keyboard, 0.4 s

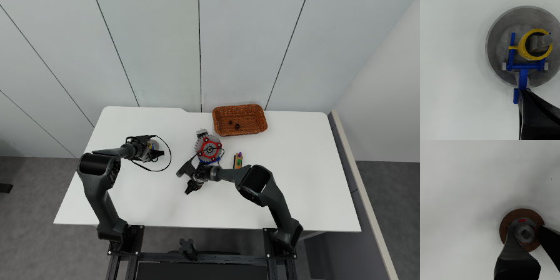R -53 990 370, -20 97 16, 62 -1 79, 37. L -286 970 488, -5 96 28, 99 0 17, 0. Camera 1014, 1 85 52, 100 -2 0

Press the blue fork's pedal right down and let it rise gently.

L> r9 s1
